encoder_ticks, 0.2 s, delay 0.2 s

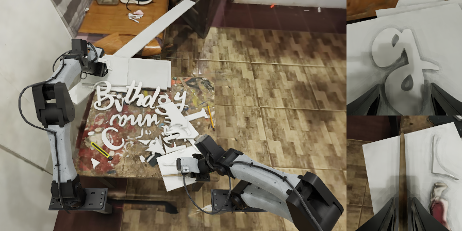R joints 44 62 20 -24 -27 -46, 98 -111 31, -5 57 -82, 100 9 0, 22. L joints 3 141 119 -35 11 15, 606 317 56, 55 -15 -82, -26 -97 0, 60. Camera -107 -44 883, 48 -1 -88, 1 -100 1
2546,2752,2275,1770,1744,1530,22,2087,3649,3403,1649,2168,2221,60

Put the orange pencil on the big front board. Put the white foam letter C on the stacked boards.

2525,2655,2337,1671,1740,1516,22,2086,3613,3410,1641,2166,2221,60
